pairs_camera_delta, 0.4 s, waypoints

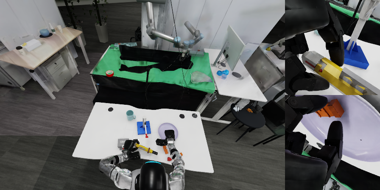R 239 396 1167, 15 55 82, -24 -79 57, 28, tips -10 66 131, -8 103 129, -48 45 62. L -43 436 1059, 52 36 77, -29 93 -24, 27, tips 5 -71 131, 6 -103 130, -40 -46 63. Camera 1163, 2 -66 -75

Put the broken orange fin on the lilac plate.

R: position x=-1 y=-2 z=+0 rotation rx=+0.1 ry=-0.1 rz=-1.0 grip=+7 thumb thumb_x=+0 thumb_y=+0 thumb_z=+0 | L: position x=+0 y=+0 z=+0 rotation rx=+0.1 ry=-0.1 rz=+0.0 grip=-27 thumb thumb_x=+0 thumb_y=-1 thumb_z=+0 index index_x=+0 index_y=-1 index_z=+0
